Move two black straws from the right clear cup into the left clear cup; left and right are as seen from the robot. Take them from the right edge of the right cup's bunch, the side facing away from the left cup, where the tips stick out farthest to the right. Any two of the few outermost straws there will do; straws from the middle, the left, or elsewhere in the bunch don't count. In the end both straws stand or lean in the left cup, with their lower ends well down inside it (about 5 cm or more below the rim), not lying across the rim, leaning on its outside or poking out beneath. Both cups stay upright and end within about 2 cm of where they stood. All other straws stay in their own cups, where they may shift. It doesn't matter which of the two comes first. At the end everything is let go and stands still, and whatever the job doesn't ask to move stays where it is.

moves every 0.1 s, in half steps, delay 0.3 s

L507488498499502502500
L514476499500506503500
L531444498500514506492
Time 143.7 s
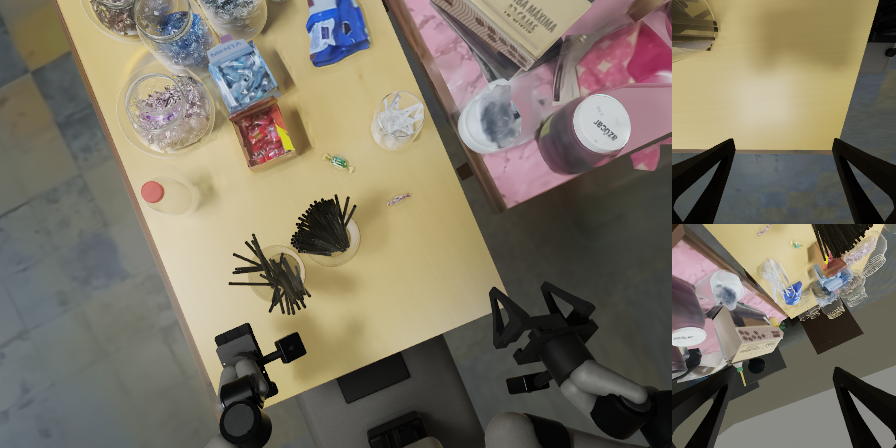C588 R566716234468562571409459494090e633743160 L463792195500600499541499409089e434704126

L547420498501520508492
L562398509502530513487e526424522
L568390514501534517492e535412533
L570398545501544523487
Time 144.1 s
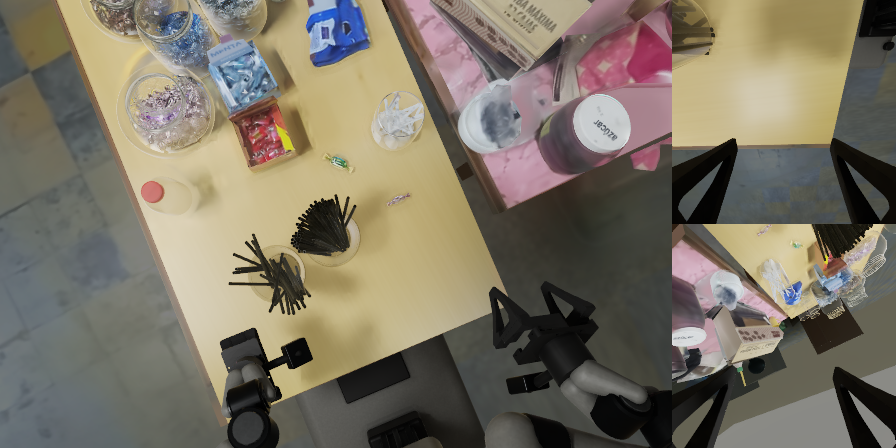C588 R566716234468562571409459494090e633743160 L467786194497600498536499407083e435700127

L571420570503550524491
L571456580499552523487
L564472588497552524492
L560484598497554524488e564468596
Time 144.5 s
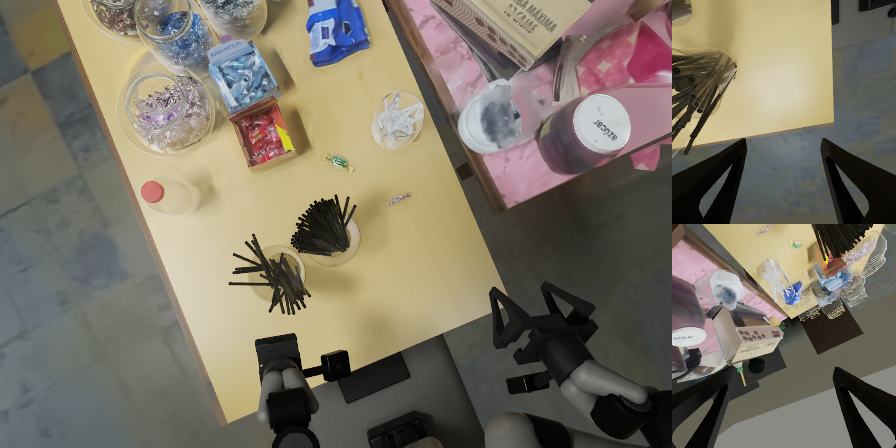C588 R566716234468562571409459494090e633743160 L481765201482598502506503400062e442686138

L559492600497554524492e570472588
L558494604499552526488
L558498604499552526493
L556500603497550524489
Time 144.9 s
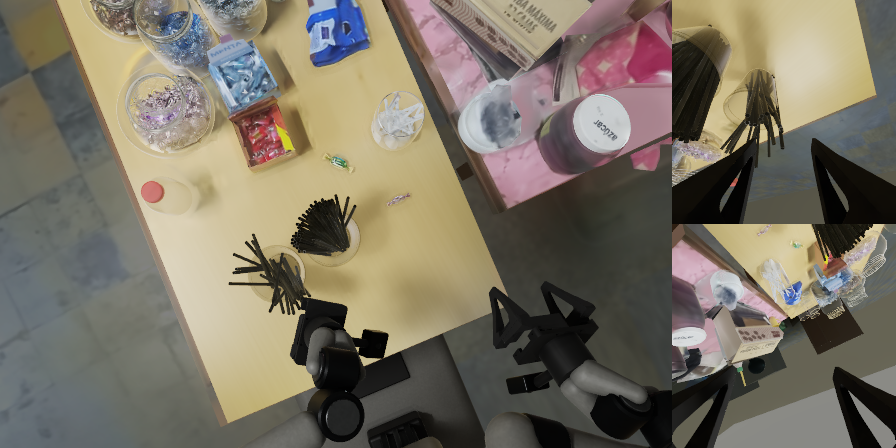C588 R566716234468562571409459494090e633743160 L491762218469595508475500403048e451682154

L558498604497550524492
L558496598497548521489e573502556
L555502586497544519494e573504548
L546498572500536516494
